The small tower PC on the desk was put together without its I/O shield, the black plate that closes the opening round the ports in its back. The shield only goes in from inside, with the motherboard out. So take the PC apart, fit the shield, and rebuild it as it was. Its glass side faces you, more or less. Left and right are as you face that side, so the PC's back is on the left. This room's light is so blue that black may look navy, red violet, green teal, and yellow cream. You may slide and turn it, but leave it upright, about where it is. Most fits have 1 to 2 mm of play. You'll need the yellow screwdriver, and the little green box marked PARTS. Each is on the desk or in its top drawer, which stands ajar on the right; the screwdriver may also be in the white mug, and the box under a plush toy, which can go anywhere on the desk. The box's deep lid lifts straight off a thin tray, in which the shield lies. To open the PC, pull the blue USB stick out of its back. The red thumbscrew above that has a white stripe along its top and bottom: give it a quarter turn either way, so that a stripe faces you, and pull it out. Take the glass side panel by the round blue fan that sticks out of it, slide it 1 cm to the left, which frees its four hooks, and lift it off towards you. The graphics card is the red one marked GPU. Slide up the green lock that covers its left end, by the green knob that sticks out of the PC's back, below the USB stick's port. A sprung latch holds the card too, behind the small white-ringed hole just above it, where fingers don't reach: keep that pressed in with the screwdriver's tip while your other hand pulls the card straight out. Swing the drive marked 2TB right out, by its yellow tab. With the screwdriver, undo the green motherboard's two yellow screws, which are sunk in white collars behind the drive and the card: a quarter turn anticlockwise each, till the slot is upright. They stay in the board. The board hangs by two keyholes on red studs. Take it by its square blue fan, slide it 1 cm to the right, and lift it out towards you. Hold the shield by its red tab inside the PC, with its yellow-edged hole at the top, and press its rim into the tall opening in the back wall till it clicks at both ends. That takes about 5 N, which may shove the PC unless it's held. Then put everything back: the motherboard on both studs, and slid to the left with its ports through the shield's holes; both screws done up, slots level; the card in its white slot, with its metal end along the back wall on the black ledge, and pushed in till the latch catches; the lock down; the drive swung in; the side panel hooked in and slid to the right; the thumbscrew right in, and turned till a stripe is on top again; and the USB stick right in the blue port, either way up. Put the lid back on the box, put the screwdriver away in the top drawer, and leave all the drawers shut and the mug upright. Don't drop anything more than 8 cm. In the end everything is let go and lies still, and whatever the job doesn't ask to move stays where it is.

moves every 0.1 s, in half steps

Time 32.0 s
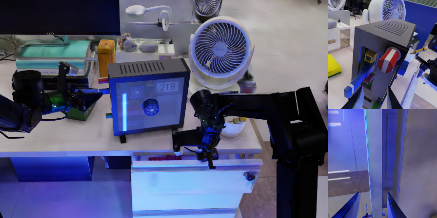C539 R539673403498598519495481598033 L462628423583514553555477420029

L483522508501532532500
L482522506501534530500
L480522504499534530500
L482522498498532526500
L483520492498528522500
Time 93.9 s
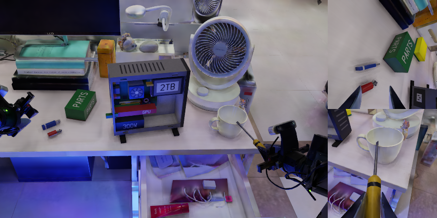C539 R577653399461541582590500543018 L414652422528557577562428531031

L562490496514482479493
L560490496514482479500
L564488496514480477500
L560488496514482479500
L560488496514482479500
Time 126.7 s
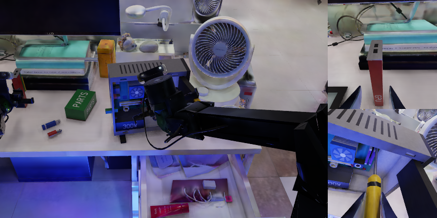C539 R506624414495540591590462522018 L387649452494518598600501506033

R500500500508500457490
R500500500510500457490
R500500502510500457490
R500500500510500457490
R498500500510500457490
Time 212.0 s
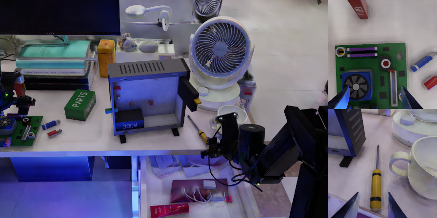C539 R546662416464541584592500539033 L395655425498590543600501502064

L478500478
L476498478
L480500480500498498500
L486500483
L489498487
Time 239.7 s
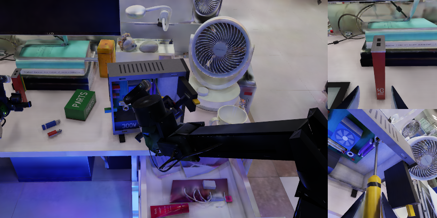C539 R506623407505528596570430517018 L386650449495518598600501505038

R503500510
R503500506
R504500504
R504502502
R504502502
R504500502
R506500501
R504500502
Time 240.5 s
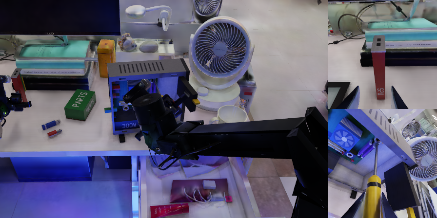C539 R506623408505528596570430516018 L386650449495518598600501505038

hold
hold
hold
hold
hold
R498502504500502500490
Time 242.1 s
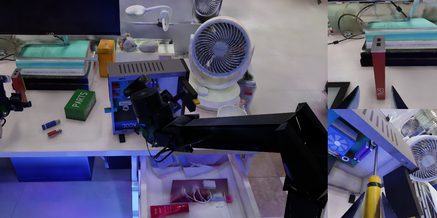C539 R506624413508529595571431514018 L386650449495518598600501505038

R495502507
R495500509
R495500509
R495500509
R495500511
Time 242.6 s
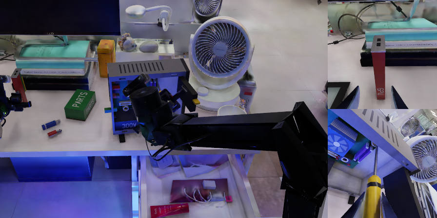C539 R506624414509529595571431514018 L386650449495518598600501505038

R500500500500500500490
R500500500
R500500500
hold
hold
R503500490
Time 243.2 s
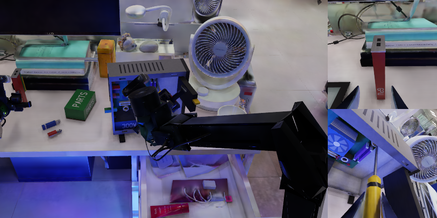C539 R506624414509529595570430514018 L386650449495518598600501505038

R506502479500498502490
R508500473500496504490
R507500471
R503496466
R502496460501498506490
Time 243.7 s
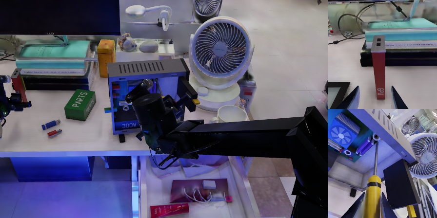C539 R508624407507529595571431516018 L386650449495518598600501505038

R504498455
R504502457
R501502470
R502500496
R501500514
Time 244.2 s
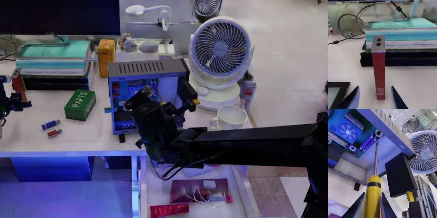C539 R508624402507529595572432516018 L386650449495518598600501505038

R498500518
R495500513
R493498511
R493498513
R491498515
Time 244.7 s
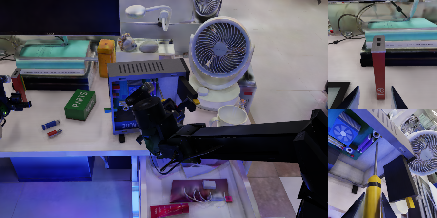C539 R508624405508529595572432515018 L386650449495518598600501505038

R491500515
R493500513
R495500507
R494498503
R494498501
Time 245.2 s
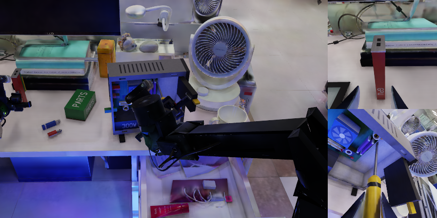C539 R507624407508529595572432515018 L386650449495518598600501505038

R494498501
R494500501
R496500500
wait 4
R498500504
R495500509500500498490
R495500514
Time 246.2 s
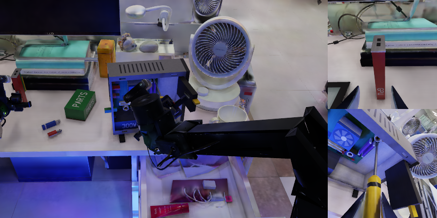C539 R506624408507529595572432516018 L386650449495518598600501505038

R497498514
R499498514500502498490
R497500512
R499502510
R501502508
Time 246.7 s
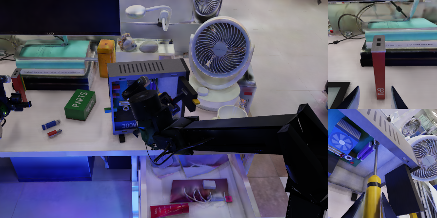C539 R505624411508529595571431515018 L386650449495518598600501505038

R501500508
R501500508
R501502508
R501502508
R499502508
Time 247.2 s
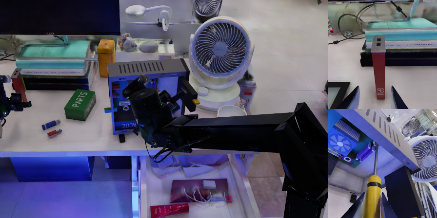C539 R505624413508529595571431515018 L386650449495518598600501505038

R499500508
R501500508
R501500508
R499500510
R499500510
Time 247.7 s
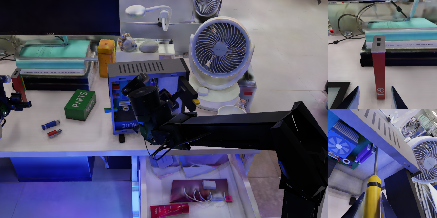C539 R505624414508529595571431515018 L386650449495518598600501505038

R499500506
hold
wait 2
R500500500497500514490
R500502500495500531490
R500502500492498541490
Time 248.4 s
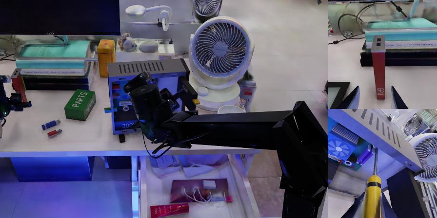C539 R505624415505531595578439516018 L386650449495518598600501505038

R500500500490498545490
R500500498490498545490
R498500498492498545490
R498500498492498545490
R498500498492500545490
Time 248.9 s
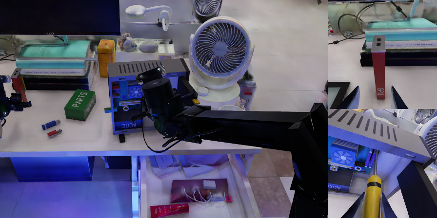C539 R505624415493538592593469520018 L386650449495518598600501505038

R498500498492500545490
R498498498492498545490
R498500498492498545490
R498498498492500545490
R498498500492500545490
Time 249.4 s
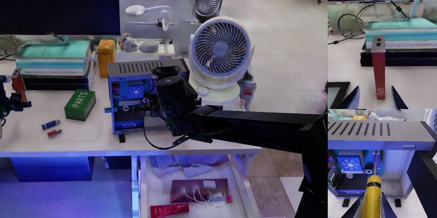C539 R504624415480539590598503520018 L386650449495518598600501505038

R500498500490500545490
R500498498492498545490
R498498498492498545490
R498498498492500545490
R500498498492500545490
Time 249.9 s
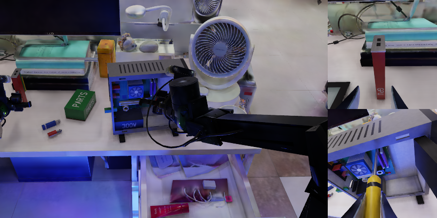C539 R504624415467536587591536519018 L386650449495518598600501505038

R500498498492500545490
R500498498492500545490
R500498498492500545490
R500496498490500543490
R500496498490500543490
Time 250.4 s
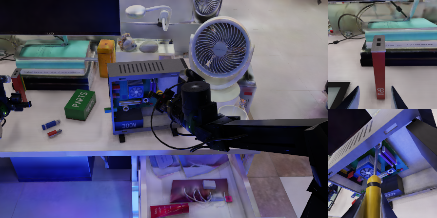C539 R504623414456529585574566516018 L386650449495518598600501505038

R500498498492500545490
R502498500492500545490
R502498500492500545490
R502498500497500516490
R500496500503500488490
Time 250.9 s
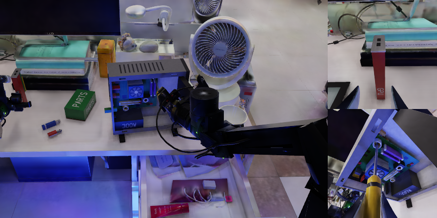C539 R504623414450521584556582513018 L386650449495518598600501505038

R505500491504502478490
R506500481504502480490
R509500467504502484490
R508502461503502488490
R509504469501502490490
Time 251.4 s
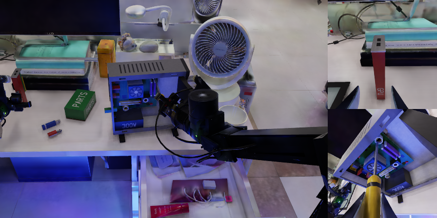C539 R505622409453525585565574515018 L386650449495518598600501505038

R508504475501500492490
R508504477499500492490
R506504477499500494490
R506504481
R506506481501502494490
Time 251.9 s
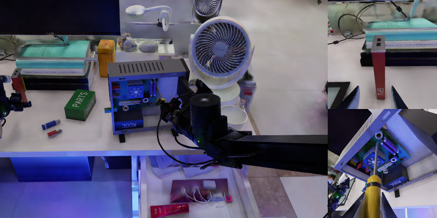C539 R506623404453526584568572515018 L386650449495518598600501505038

R506504481501502494490
R506502481
R507502487
R503504494
R502504498
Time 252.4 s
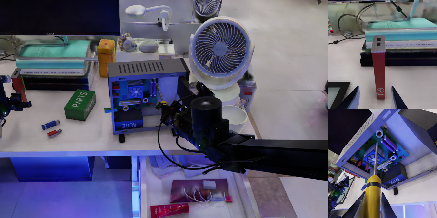C539 R506622402454526585569571515018 L386650449495518598600501505038

R502504498
R502504498
R504504498
R502504498
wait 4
R494510499503500484490
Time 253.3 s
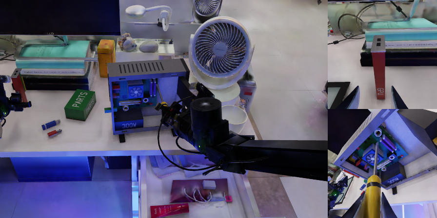C539 R507623401455527585571569515018 L386650449495518598600501505038

R486522495505500467490
R480528496508500459490
R480530498508500457490
R482528498510502457490
R482528498510502455490
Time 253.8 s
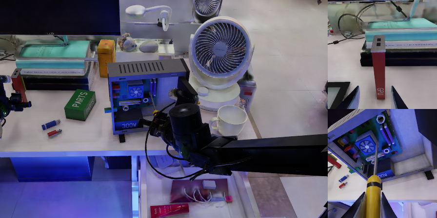C539 R502630400464535587588543519018 L386650449495518598600501505038

R484528497508502455490
R484526499508502457490
R484526497508502457490
R484528497508500457490
R484528497510500457490
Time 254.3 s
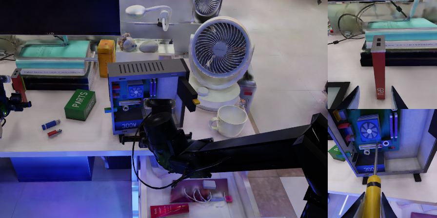C539 R497637398476540589597510522018 L386650449495518598600501505038

R484528497510502457490
R484526497510502457490
R484524497508502457490
R486524497508502455490
R486526497508502455490
